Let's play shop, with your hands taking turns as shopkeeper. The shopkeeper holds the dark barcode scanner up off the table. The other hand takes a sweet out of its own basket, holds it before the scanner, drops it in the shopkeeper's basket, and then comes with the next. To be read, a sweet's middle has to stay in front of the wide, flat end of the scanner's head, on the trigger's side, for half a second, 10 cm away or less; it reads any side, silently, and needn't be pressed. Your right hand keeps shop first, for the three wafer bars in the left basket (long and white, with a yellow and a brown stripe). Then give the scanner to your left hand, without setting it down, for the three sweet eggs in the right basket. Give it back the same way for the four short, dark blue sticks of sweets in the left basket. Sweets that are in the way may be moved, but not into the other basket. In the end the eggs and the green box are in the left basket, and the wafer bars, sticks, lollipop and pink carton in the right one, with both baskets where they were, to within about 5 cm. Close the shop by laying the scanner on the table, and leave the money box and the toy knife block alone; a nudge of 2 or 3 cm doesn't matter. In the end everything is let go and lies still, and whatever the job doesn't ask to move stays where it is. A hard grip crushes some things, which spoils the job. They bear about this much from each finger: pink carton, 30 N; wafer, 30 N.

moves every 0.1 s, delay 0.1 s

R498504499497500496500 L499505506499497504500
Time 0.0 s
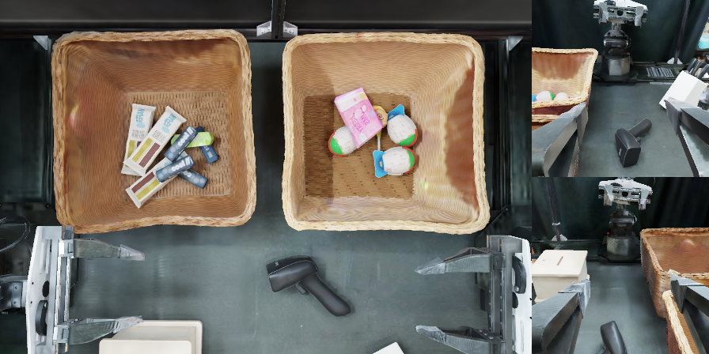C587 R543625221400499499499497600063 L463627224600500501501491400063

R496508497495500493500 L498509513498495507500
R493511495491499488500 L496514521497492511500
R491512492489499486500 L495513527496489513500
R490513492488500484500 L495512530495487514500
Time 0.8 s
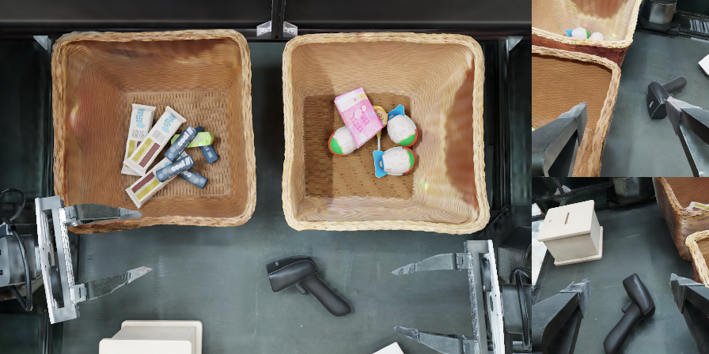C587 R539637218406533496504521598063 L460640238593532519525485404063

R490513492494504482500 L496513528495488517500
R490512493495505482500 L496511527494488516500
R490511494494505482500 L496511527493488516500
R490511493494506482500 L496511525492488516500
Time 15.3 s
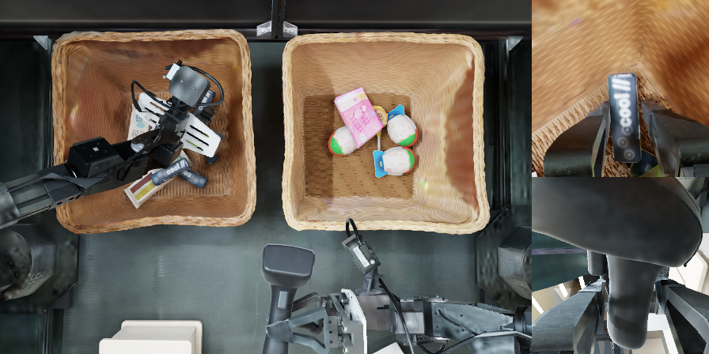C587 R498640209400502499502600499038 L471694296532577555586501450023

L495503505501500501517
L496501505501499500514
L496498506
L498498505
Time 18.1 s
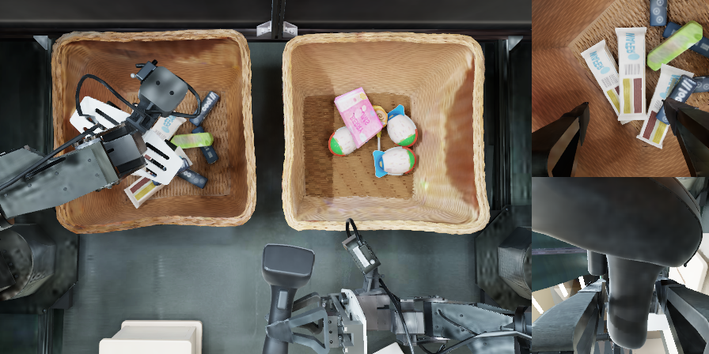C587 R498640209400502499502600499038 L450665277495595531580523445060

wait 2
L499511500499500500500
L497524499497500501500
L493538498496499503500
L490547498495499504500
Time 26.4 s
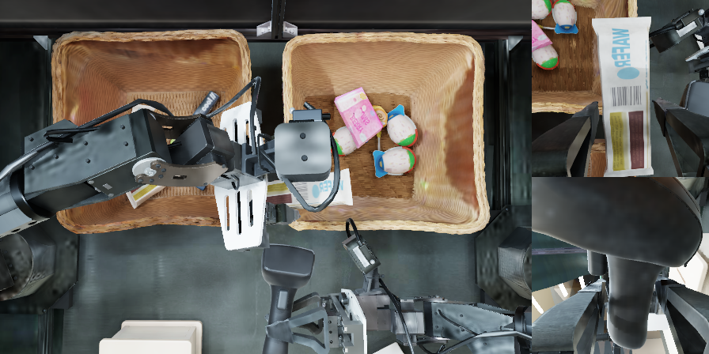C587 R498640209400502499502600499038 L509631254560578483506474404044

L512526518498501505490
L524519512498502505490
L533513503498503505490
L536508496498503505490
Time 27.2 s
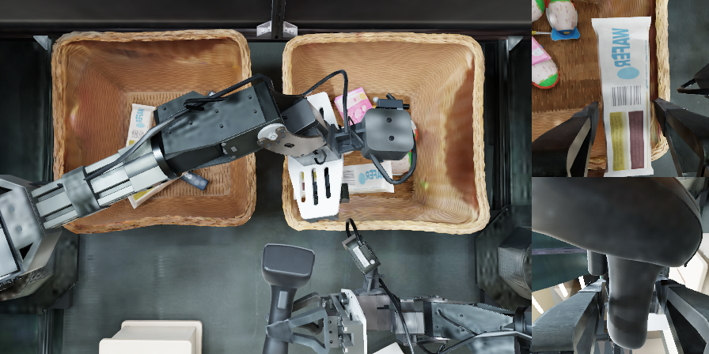C587 R498640209400502499502600499038 L527646257548584476504471404044

L511520499499501503490
L507526501499502503490
L506530502499502503490
L505532502499502503490
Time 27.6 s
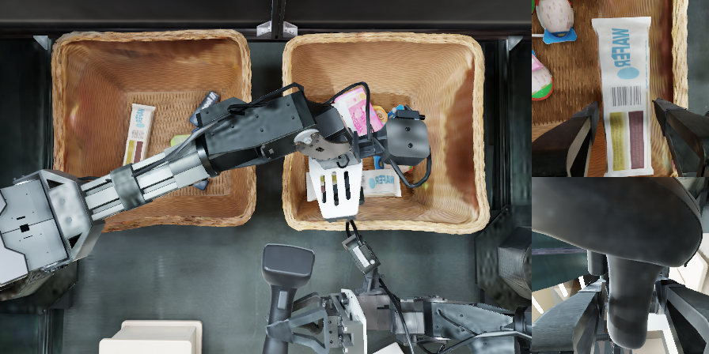C587 R498640209400502499502600499038 L531657256543586473503469405044

L504533502499502503490
L503536502499502503490
L501523502
L500524502499501502490
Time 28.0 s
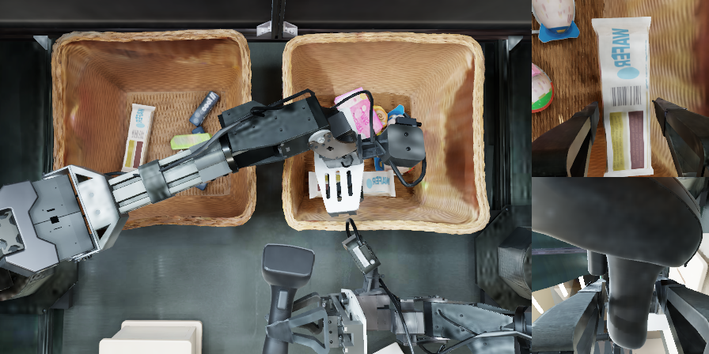C587 R498640209400502499502600499038 L533669257539588471501469405044

L500529502498501503490
L500537503498501504490
L500538504499501504490
L501536504499501503490
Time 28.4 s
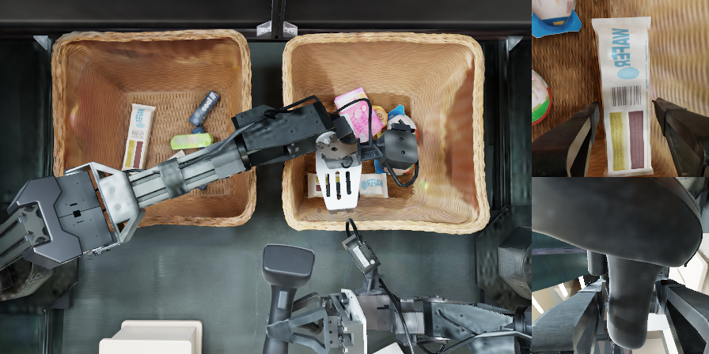C587 R498640209400502499502600499038 L534682256534589469501467406044

L500525504
L500513504
L501501503500500499518
L499496502500500499518
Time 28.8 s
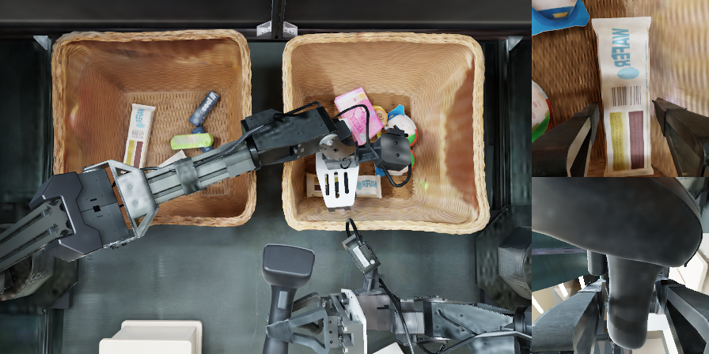C587 R498640209400502499502600499038 L534691257532589468500466406046

L496482501500501499513
L493469501500503499500
L487451498501507498500
L484433498502511496500
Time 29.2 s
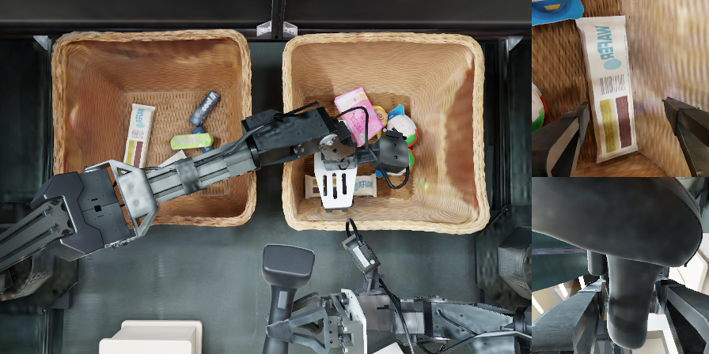C587 R498640209400502499502600499038 L533690255529589466498465406061

L480423496503514495500
L475422495503517494500
L471423495503518494500
L469424495503518495500
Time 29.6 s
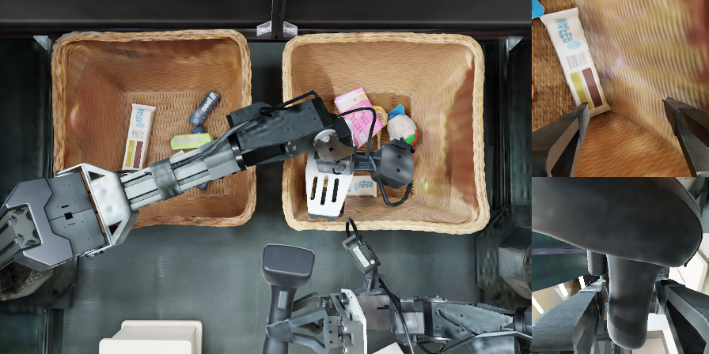C587 R498640209400502499502600499038 L526671252525589462478467408061

L464429499502518495500
L459434503502518495500
L453441511502518495500
L448446516503518495500
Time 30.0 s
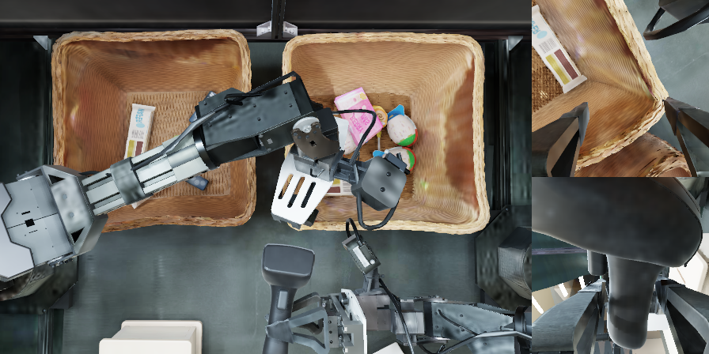C587 R498640209400502499502600499038 L515651251518589458455470416061

L462463513502511497500
L479479506501503498500
L490490501
L494492500
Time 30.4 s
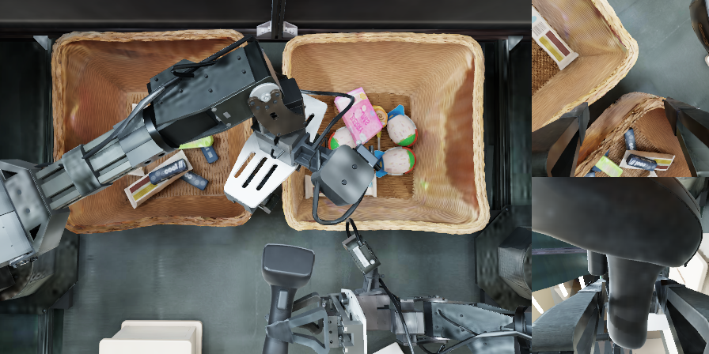C587 R498640209400502499502600499038 L505642255516589458444473422061

L494491500
L494491500
L495492500
L498496500
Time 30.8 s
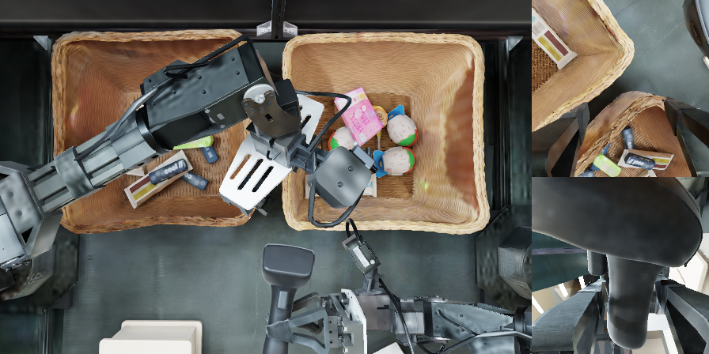C587 R498640209400502499502600499038 L504640254517589458444473422061

hold
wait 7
L487493504500505500500
L474486509501509499500
L466482512501512499500
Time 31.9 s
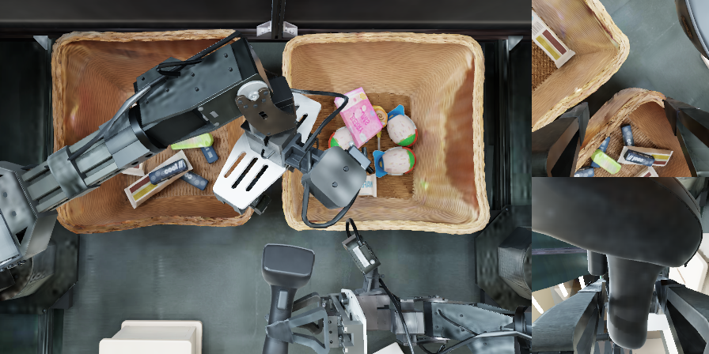C587 R498640209400502499502600499038 L502638255515589457441474424061

L476487509501508499500
L475489509500508500500
L472488509501510500500
L466484511501512500500
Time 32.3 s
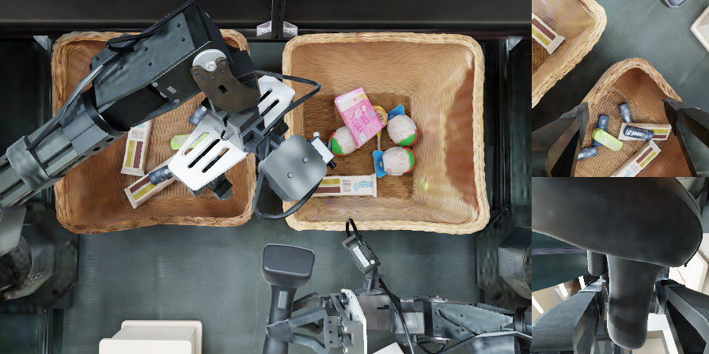C587 R498640209400502499502600499038 L492632258512589457432476431061

L475490510501508500500
L475490509500508500500
L472489510501511500500
L466486512501512500500
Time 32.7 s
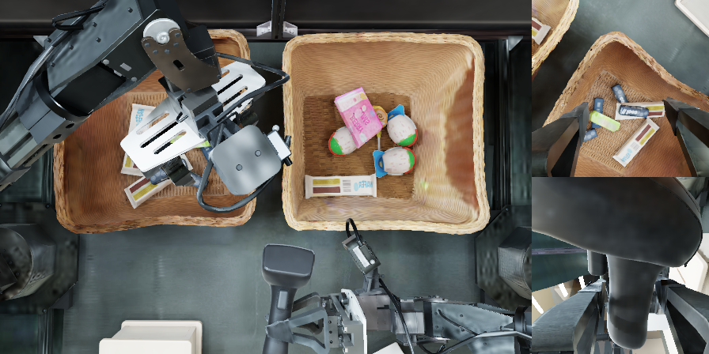C587 R498640209400502499502600499038 L482627262509590457423478440061

L477491509501508500500
L475498511501509500500
L471503514501513500500
L473504513500511501500
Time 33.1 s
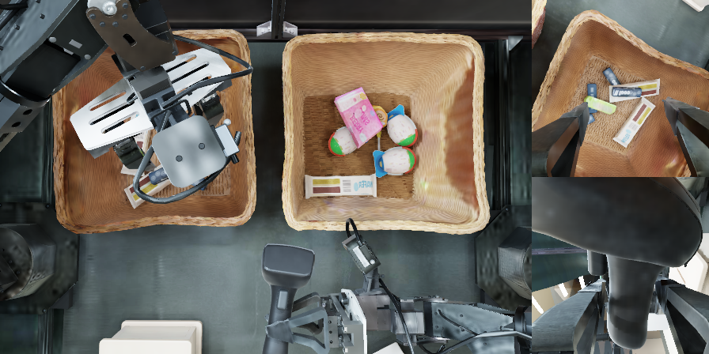C587 R498640209400502499502600499038 L472623265505590457415481450061

L475515515500511501500
L477526516501513501500
L480528515501512501500
L483532515500511501500
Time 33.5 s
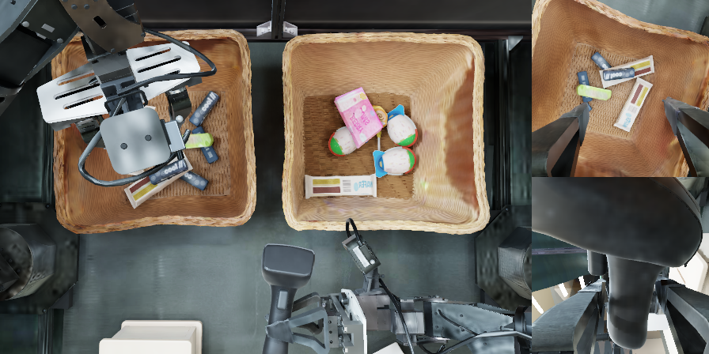C587 R498640209400502499502600499038 L463626270499591458408483465061

L484537515500511501500
L483541516500512501500
L488529511500508501500
L488529511501508501500
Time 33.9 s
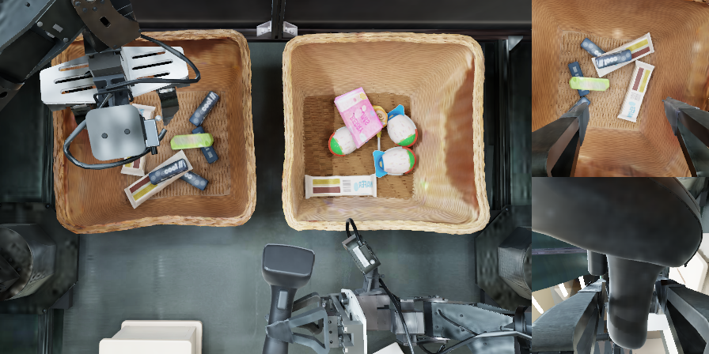C587 R498640209400502499502600499038 L457637275495591460404485478061

L486533513501510500500
L483539516501511500500
L487529511500507501500
L487529511500508502500
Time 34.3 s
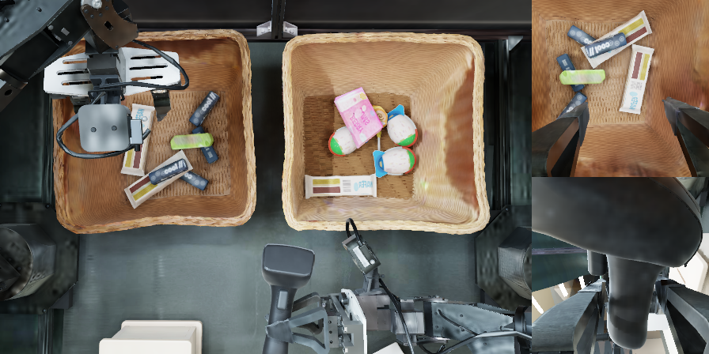C587 R498640209400502499502600499038 L452648280492592462401487490061

L486533512500510501500
L484537514500511501500
L487530511499508502500
L489527508499507502500
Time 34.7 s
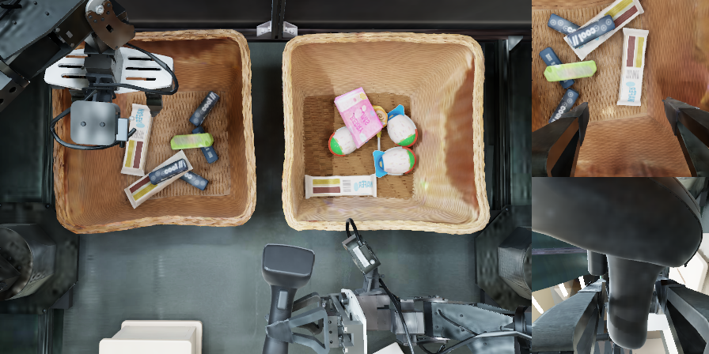C587 R498640209400502499502600499038 L448655283490593465401489501061

L490527507499506502500
L491526507498506502500
L492524506498505503500
L493521505498504503500
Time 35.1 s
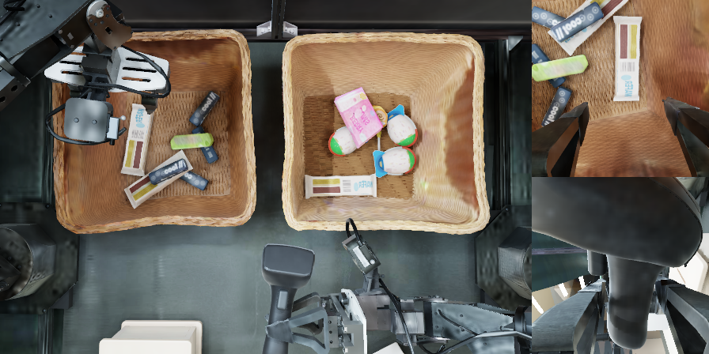C587 R498640209400502499502600499038 L445661285488594467401490508061

L493519503498503503500
L494518503498503503500
L494518503498503503500
L494519502497503503500
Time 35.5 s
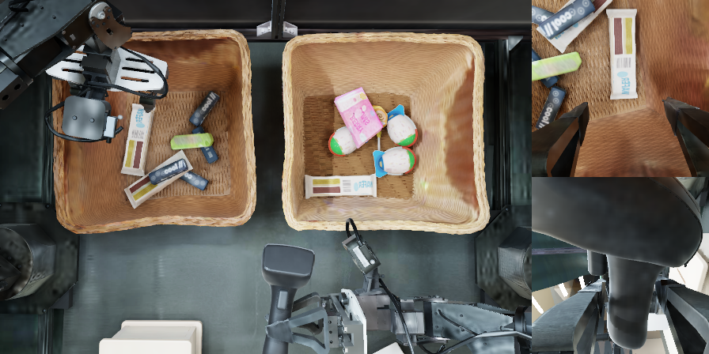C587 R498640209400502499502600499038 L444664287487594468401490511061

L494518502497503503500
L495515501497502503500
L497512500498501503500
L497511499497501503500
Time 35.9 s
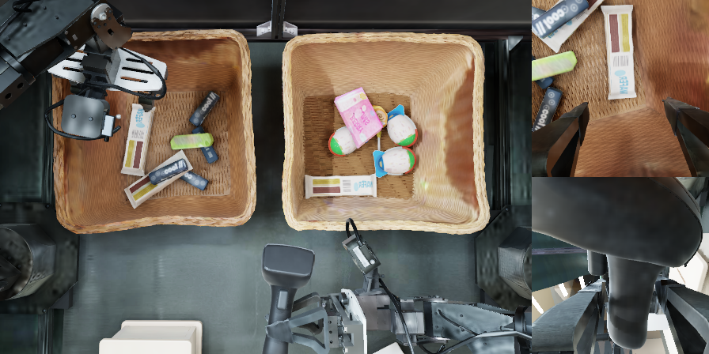C587 R498640209400502499502600499038 L443666288487594469401491514061

L498510499497501503500
L498510499497501503500
L498510499497500503500
L498507499
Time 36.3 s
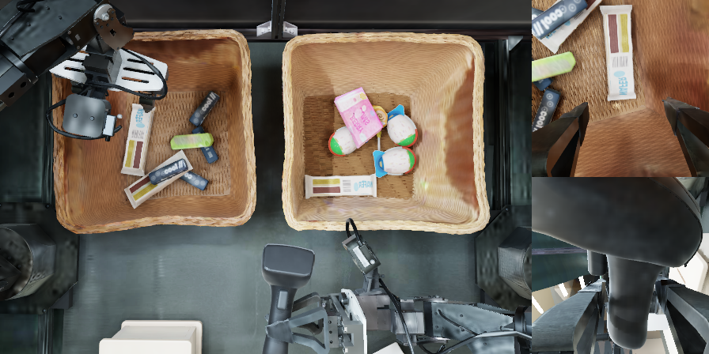C587 R498640209400502499502600499038 L443667288486594468402490514061

L499504499
L499502499
hold
hold
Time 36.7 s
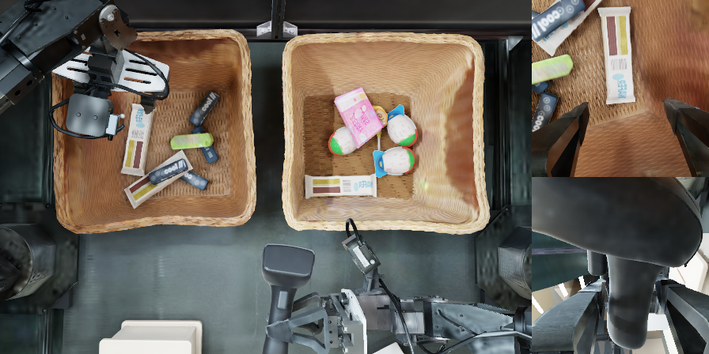C587 R498640209400502499502600499038 L443668287484593466402489515061

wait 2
L499512500
L498524500
L498535500
L498540500
L498534500
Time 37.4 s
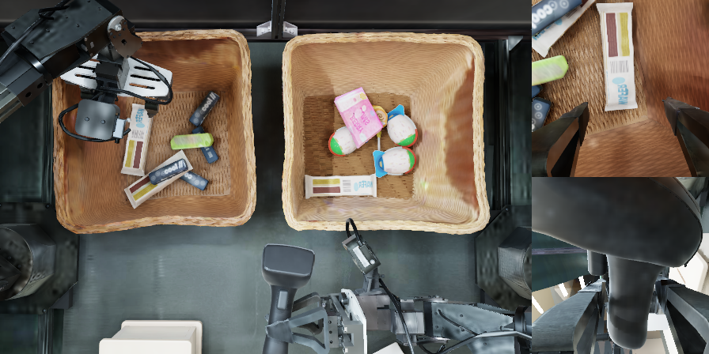C587 R498640209400502499502600499038 L442677287484593466402488514061

L498534500
L498537501
L498533500
L498529501
